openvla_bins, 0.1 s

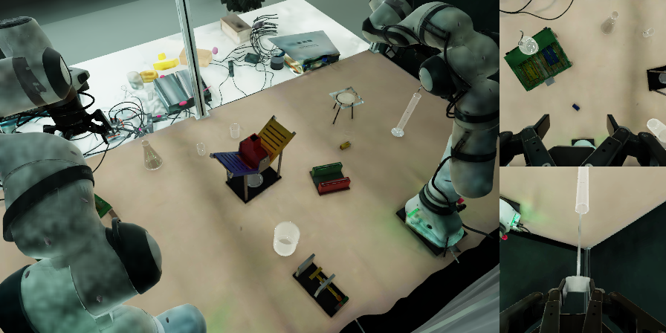R 735 -417 1240, 72 66 21, 47 -69 54, 36. L -441 -51 860, 3 64 77, 89 -37 27, 88. Camera 1154, 0 -60 -80

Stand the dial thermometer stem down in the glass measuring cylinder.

128 132 133 128 128 128 0 128 128 128 128 128 128 255
